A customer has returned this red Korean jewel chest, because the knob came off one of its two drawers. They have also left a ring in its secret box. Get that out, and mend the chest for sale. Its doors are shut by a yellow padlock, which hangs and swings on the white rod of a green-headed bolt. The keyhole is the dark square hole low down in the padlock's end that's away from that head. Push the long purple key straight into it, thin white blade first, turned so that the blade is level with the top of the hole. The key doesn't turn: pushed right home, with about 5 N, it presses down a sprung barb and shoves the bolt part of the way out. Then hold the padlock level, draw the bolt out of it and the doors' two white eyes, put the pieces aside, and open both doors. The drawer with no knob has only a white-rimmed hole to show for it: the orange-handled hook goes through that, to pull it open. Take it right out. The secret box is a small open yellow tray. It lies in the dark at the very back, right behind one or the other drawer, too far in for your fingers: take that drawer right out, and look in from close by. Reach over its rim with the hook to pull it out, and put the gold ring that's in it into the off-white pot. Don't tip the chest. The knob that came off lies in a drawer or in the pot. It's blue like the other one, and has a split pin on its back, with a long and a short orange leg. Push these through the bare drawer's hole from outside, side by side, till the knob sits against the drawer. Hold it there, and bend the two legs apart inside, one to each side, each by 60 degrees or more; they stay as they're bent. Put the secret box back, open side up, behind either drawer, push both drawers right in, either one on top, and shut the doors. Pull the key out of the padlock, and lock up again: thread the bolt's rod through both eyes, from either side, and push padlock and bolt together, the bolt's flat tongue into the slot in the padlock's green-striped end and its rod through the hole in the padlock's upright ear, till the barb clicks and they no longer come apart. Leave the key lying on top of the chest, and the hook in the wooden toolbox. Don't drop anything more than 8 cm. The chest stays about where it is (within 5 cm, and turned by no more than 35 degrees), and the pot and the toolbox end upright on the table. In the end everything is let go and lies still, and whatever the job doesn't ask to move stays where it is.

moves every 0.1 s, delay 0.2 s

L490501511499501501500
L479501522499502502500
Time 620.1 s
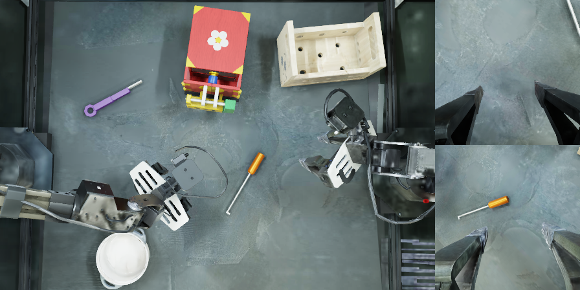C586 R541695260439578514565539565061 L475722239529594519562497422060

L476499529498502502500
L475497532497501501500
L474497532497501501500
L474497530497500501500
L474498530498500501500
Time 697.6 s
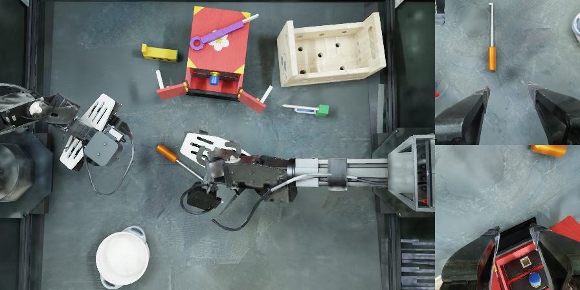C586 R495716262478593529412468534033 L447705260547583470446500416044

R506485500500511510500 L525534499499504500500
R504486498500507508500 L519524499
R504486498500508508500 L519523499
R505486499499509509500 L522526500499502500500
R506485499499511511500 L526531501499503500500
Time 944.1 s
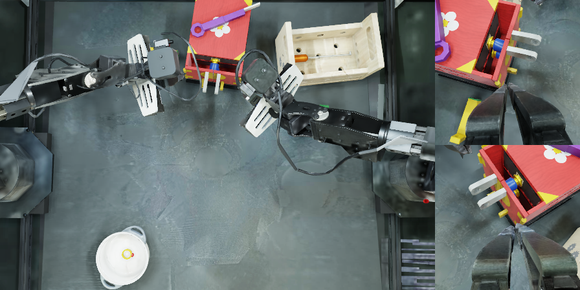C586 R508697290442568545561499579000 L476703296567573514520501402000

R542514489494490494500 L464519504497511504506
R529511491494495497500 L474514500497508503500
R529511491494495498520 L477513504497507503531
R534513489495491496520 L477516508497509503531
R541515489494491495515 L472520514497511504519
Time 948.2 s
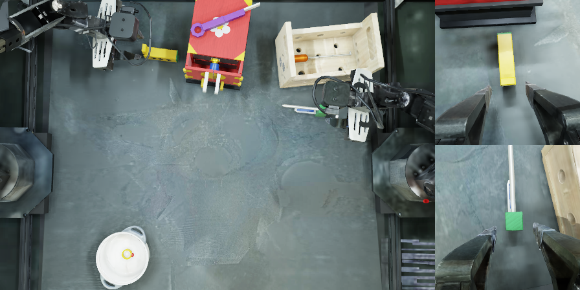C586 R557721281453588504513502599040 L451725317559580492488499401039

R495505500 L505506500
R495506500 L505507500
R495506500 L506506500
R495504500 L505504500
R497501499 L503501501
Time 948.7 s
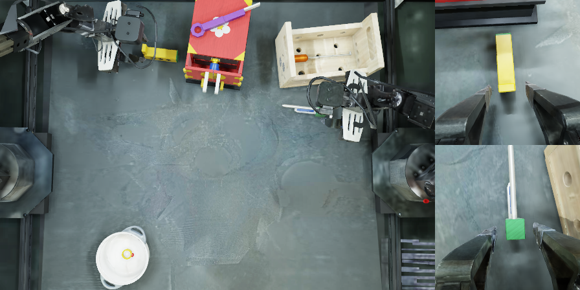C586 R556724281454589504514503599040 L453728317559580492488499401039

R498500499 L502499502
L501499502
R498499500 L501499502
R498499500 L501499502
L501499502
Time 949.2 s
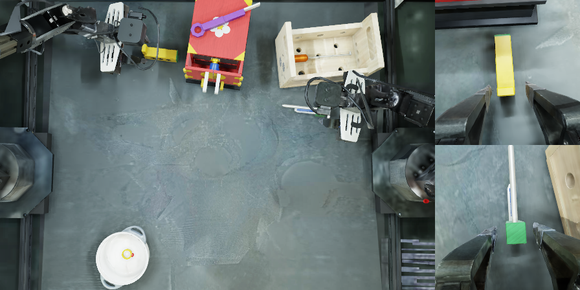C586 R555725281454588504514503599040 L454729316559580492488499401039

L501499502
L501498503
L501499502
hold
hold
R500499500500500500460 L500500500500500501461
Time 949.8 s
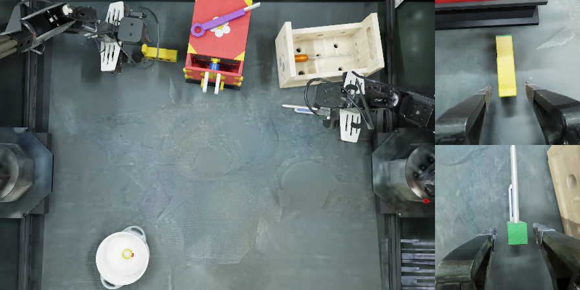C586 R555725281454588504513502599040 L454729317559580492488499401039

R500499500500500500460 L500499501500500501461
R499499501500500500474 L500499500500500500475
R499499501500500500481 L501499499500500500483
R499499501500500501481 L501500499499499500483
R499499501500500501481 L500500499499500500483
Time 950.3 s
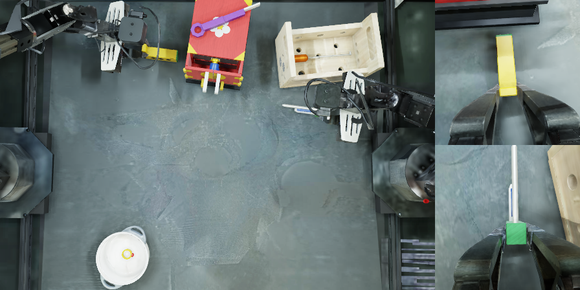C586 R555725281454589504513502599019 L454729317559581492487499401018

hold
hold
hold
hold
hold
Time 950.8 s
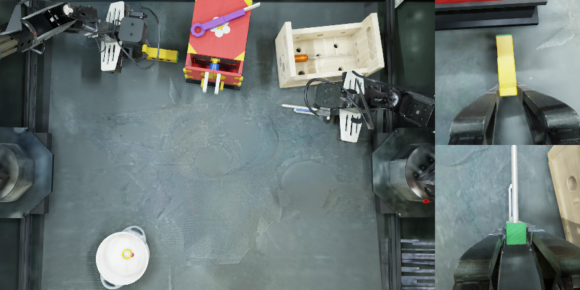C586 R555725281453588504513502599019 L454729317559581491487499401018

R500484500 L500485501
R500468500 L500469501
R490461502 L497456497
R482463503502500500490 L494451492
R470473504502499502490 L491456485
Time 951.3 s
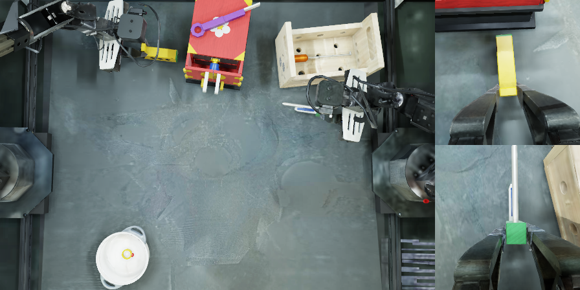C586 R554718281453588504514504599019 L454724316558581490488497401018

R462480503502498503490 L488463479
R461485504502499503490 L487471475
R459488504502500503490 L491477470
R458489504502500504490 L495480467
R458490504502500504490 L497482466500502500490
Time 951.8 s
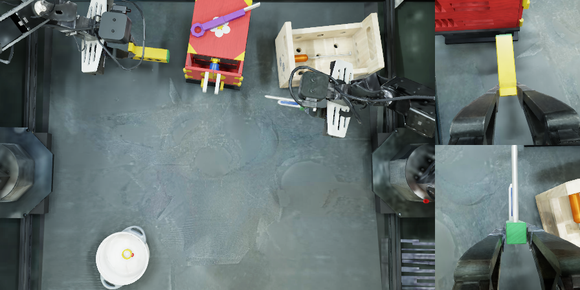C586 R541708282450586505514503599019 L450707310559580492488499401018

R457492505501500503490 L507493467
R456493505501499502490 L517504469500502501490
R468495504 L516507477
R483497501 L518512487
R493498501 L518515495
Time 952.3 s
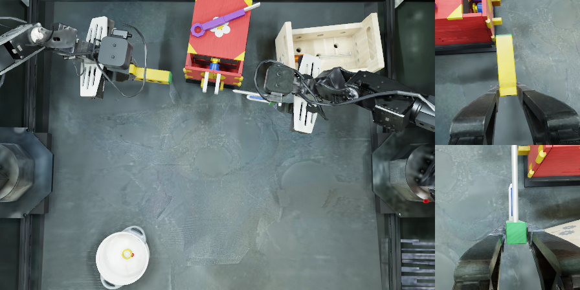C586 R524705284447585506514502599019 L454702296559580490485499401018

R496498500 L519518497
R497498500 L518514497
R497498500 L517509499
R497498500 L515505501
R497498499 L513503501
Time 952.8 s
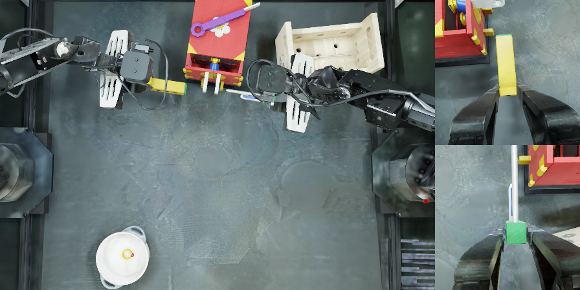C586 R522704285447584506514502599019 L462707293558581490485499401018

R498498499 L511503501
L510502501
L509502501
L509502502
L509502501
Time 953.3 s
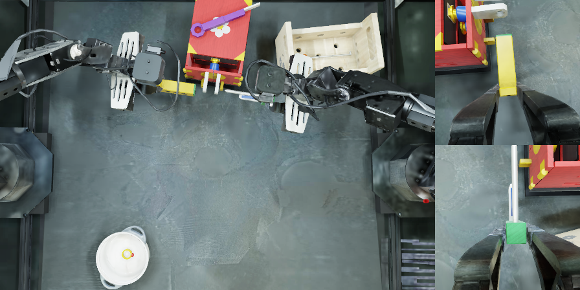C586 R521704284446584506514502599019 L466708293558581490485499401018

L506502501
L503501501
L502501502
L501501502
L501500502
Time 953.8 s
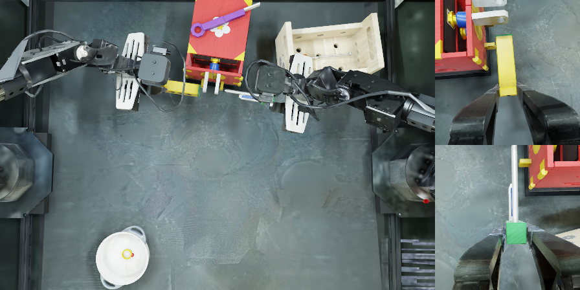C586 R521704284446584506514501599019 L468708293558581490485499401018

L502500502
L501501502
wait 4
R497499501 L503499500
R495500501 L505499499
R492501501501499499490 L507499498500501499490
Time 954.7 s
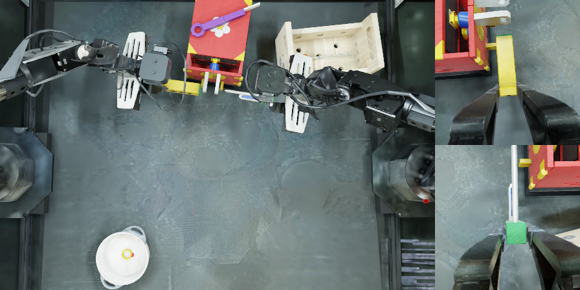C586 R521704284446584506514502599019 L468709293558581490485499401018

R495502500 L505500498
R497502500 L503501499
R499502499
R500503499
R500502499
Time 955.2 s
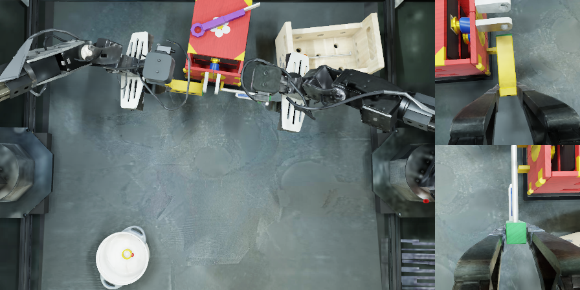C586 R519703285446584507514500599019 L470708293559580490486498401018

R500502499
hold
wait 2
R495501500
R490501501
R487500502
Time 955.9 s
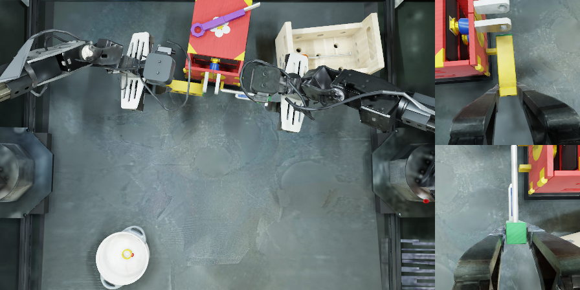C586 R519704285447585507513501599019 L470709293559580490485499401018

R486499503
R486499502
R486499502
R485499502
R485499503
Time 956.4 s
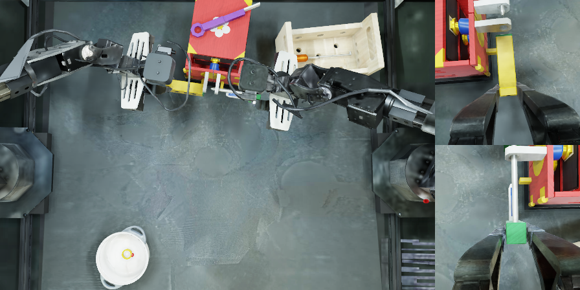C586 R513704286447585506513501599019 L470709293559580490485499401018

R485499503
R486499502
R488499502
R492498501
R493499501
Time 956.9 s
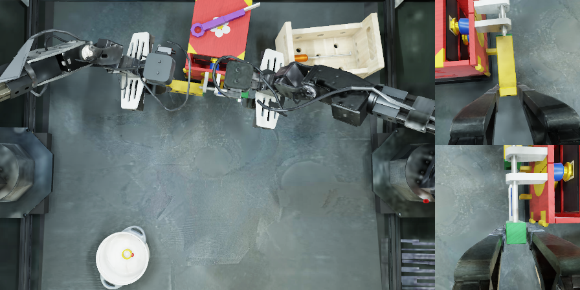C586 R507704286447585506513501599019 L470709293559580490485499401018

R493499502
R492499502
R492498501
R493499501
R495498500
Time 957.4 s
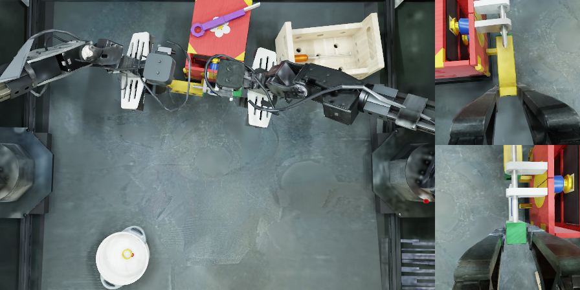C586 R504704287447585506513501599019 L470709293559580490485499401018

R498498500
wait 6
L499501500
L500500499
hold
hold
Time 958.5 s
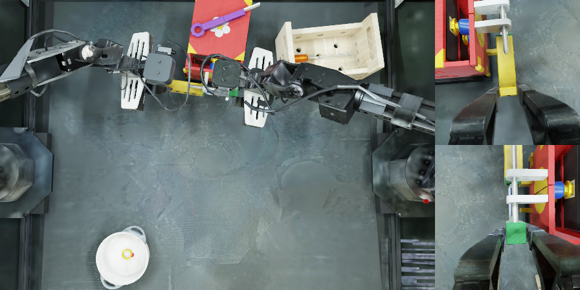C586 R502704287447585506513501599019 L470708293559580490485499401018

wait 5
L501501500
L503501499
L505500499
L506500499
L507500499
L508499499
L508499499
L507499498
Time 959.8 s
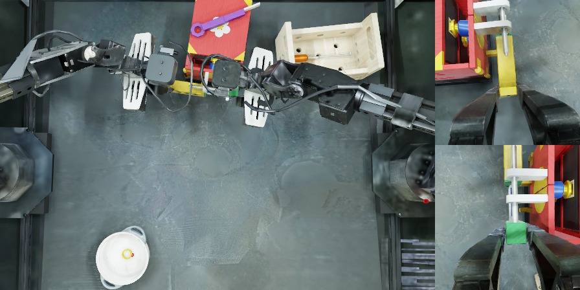C586 R502704287447585507513500599019 L471709293559580490485499401018

L507499498
L506499497
L506499497
L507498497
L506499497
L506498497
L504498498
L501499498
L500499498
L498499499
L494499499
L494499499
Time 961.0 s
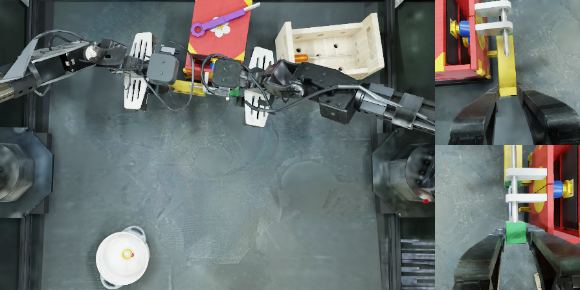C586 R502704287447585507513500599019 L471709293559580490485499401018

L495499499
L495499500
L496500500
L496500500
L496500500
L497499499
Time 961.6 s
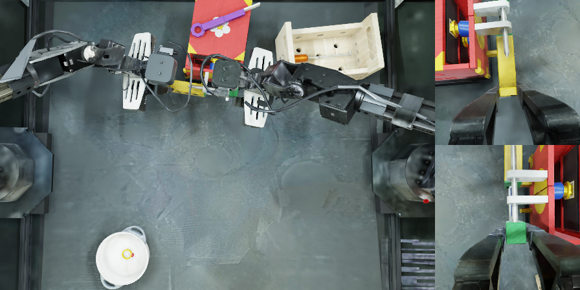C586 R502704287447584506513501599019 L471709293559580490485499401018

hold
hold
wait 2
L501501502
L500503502
L500503502
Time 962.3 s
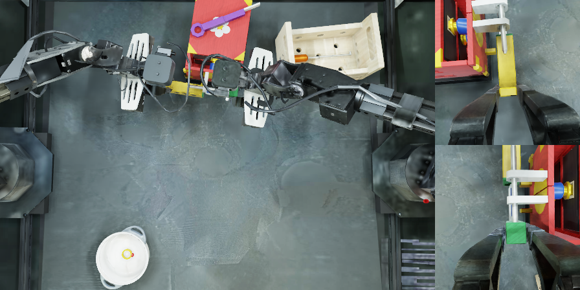C586 R502704287447584506513501599019 L470709292559580490484499401018

L500503502
L500503501
L500503501
L500503501
L500503501
L500503501
L500502501
hold
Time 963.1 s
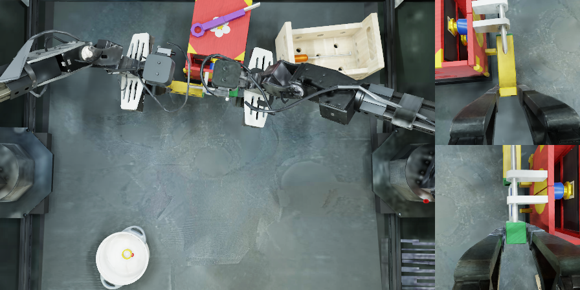C586 R502704287447584506513501599019 L470709293559580490484499401018

L502501501
L504500499
L506498500
L508497499
L510496499
L511496498
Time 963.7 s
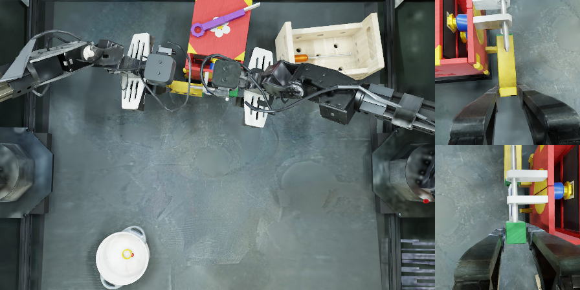C586 R502704287447584506513501599019 L470710293558581490485498401018

L510495497
L509494497
L509493497
L509494496
L509494496
L509494496
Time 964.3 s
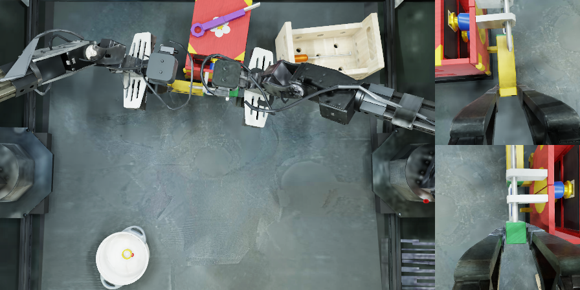C586 R502704287447585506513501599019 L470711294558581490486498401018

L509494496
L508494496
L505494497
L503494497
L502494497
L500494498
L497494498
L496494498
L497494498
L498495498
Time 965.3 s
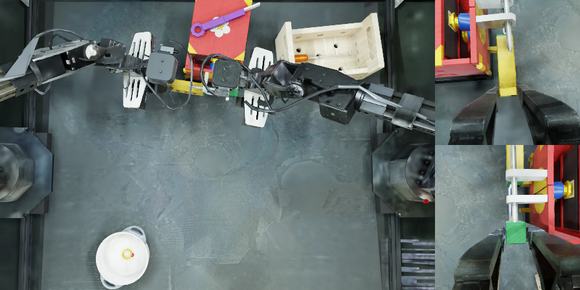C586 R502704287447585506513501599019 L470711294558581490485498401018

L498495498
L498496498
L498497499
hold
hold
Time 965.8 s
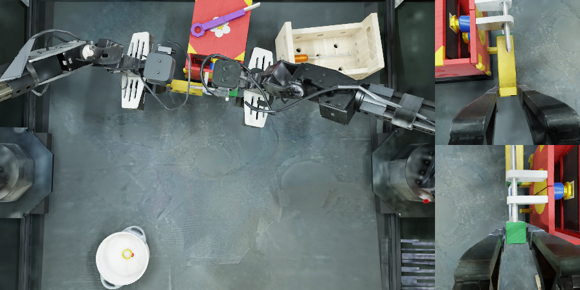C586 R502704287447584507513501599019 L470709293559580490485499401018

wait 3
L500498500
L500495499
L500496499
L501497500
hold
hold
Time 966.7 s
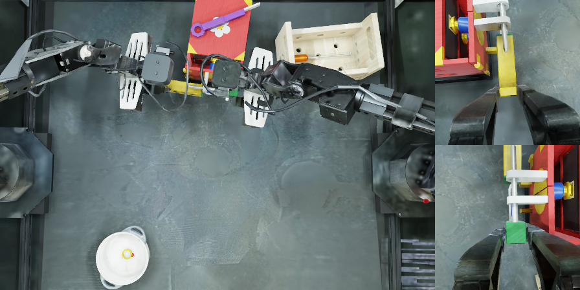C586 R502704287447584507513501599019 L469708293559580490484499401018

hold
hold
hold
hold
hold
hold
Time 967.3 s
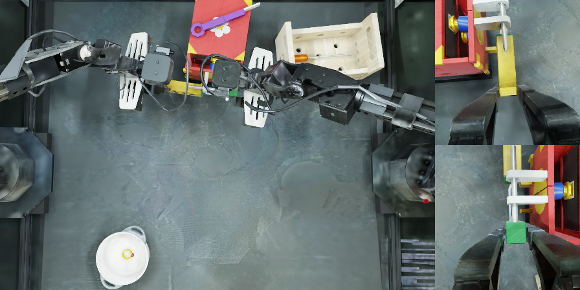C586 R502704287447584507513501599019 L469708293559580490485499401018

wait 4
L502500499
L504500499
L505501499
L506502499
L507502498
L508502498
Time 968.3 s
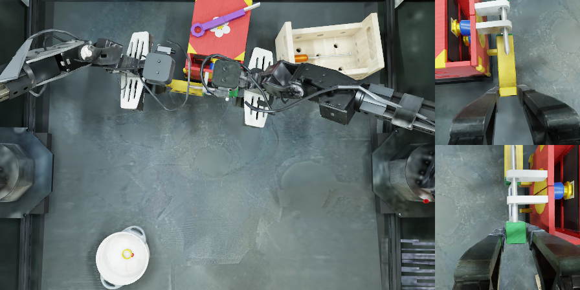C586 R502704287447584506513501599019 L470708293559580490485499401018

L507502498
L506501498
L505501498
L503501499
L503501499
